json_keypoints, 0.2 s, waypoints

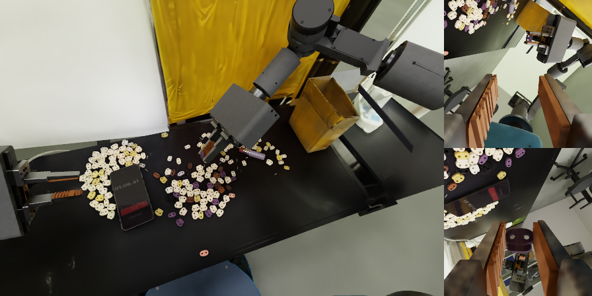R 434 -79 157, -40 72 -57, -89 -15 43, 18. L 402 157 195, 2 -97 -24, 61 -17 77, 27. Base. Head -16 60. Camera 228 -14 548, 47 -22 -86, -26 -96 10
{"right": {"points": [481.9, -165.8, 225.8, 451.0, -76.6, 149.3, 417.5, -82.4, 165.4]}, "left": {"points": [399.5, 273.9, 222.9, 416.9, 153.2, 212.8, 388.0, 161.3, 176.5]}, "base": [0.0, 0.0, 0.000], "head": [-0.278, 1.047]}

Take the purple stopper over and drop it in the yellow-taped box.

{"right": {"points": [508.7, -340.8, 299.3, 494.2, -296.1, 188.4, 474.6, -298.1, 192.0]}, "left": {"points": [399.9, 273.5, 223.1, 417.7, 152.8, 213.2, 388.3, 161.0, 176.4]}, "base": [0.0, 0.0, -0.001], "head": [-0.276, 1.043]}
